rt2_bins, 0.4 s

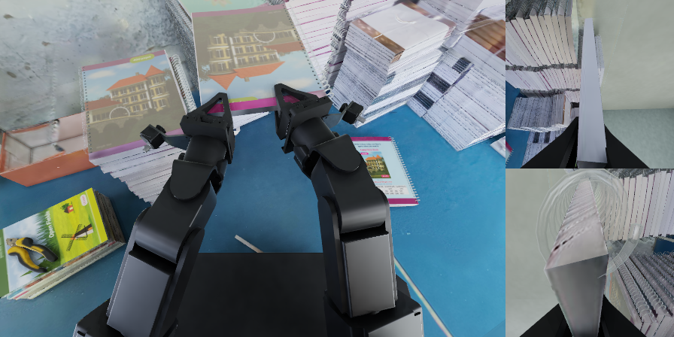R 529 -23 504, 91 42 2, 1 2 -100, 18. L 507 78 503, 98 -18 5, -5 0 100, 17. Base. Camera 218 27 784, 49 0 -87, 0 -100 0

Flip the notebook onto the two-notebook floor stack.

0 129 125 127 126 129 128 255 128 127 128 128 128 127 255 128 128 128
